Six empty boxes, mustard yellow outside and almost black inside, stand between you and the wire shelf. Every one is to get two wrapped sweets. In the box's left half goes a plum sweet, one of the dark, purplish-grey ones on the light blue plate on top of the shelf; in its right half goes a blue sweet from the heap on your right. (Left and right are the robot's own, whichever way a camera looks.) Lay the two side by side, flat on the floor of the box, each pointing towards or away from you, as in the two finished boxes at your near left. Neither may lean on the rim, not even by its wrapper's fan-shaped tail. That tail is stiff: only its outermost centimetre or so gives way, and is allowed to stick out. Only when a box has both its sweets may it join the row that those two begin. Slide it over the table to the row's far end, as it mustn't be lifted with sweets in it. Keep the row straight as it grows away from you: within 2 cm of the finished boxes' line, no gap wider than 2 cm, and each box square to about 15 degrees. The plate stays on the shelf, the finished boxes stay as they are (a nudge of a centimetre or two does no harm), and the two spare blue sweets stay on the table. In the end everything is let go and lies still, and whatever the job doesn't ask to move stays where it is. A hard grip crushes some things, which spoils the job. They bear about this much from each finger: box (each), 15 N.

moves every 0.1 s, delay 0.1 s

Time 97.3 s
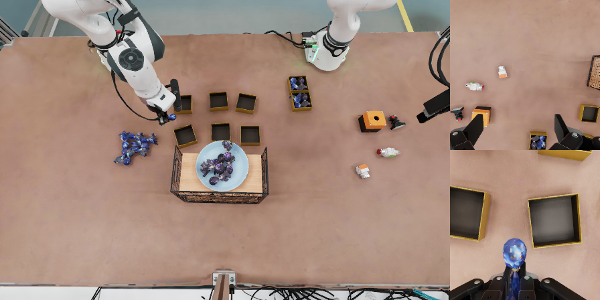C570 R437711362502600500524500403014e378568429 L622621310491600496401491488089e626566431

R534506504500486503490
R532506504500486503490
R536506505500484502490
R541505506499483502490
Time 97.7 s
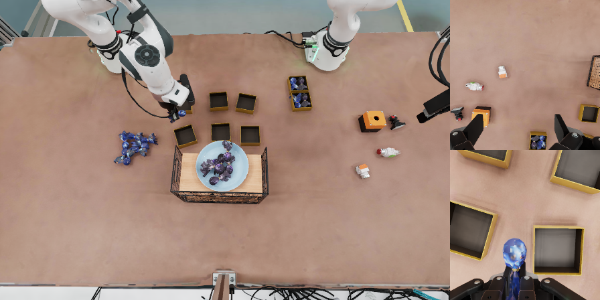C570 R447712365502600501536500407014e381570427 L622621310491600496401491488089e626566431

R538505505499484502490
R540506506499484503490
R542507506499483503490
R545508506499482503490
